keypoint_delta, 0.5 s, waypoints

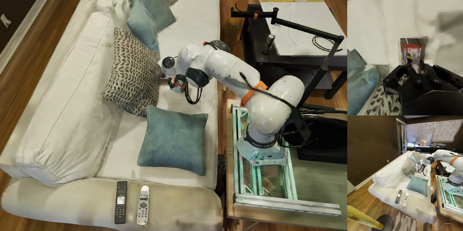R -15 1259 1163, 4 87 49, -8 49 -87, 32. Camera 1486, 0 83 56, 100 0 0

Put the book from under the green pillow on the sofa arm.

R500504499498501498499497506
